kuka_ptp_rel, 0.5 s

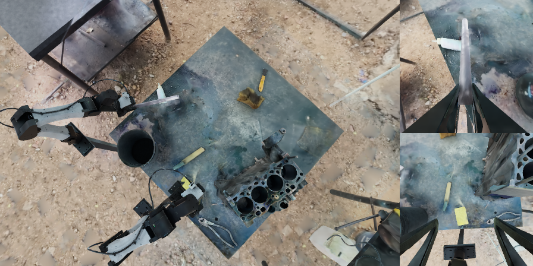R joints -13 77 98 -83 -5 -11, 278 -358 315, 48 -2 -88, -1 -100 1, 98. L joints -16 84 47 -12 8 6, 360 181 103, 58 -31 -76, -44 -90 3, 22. Camera 377 -316 1249, 11 11 -99, 70 -72 0

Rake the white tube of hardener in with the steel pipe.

L: PTP_REL {A1 6.30, A2 9.98, A3 0.52, A4 7.70, A5 20.08, A6 16.20}
L: GRIP(10.7)
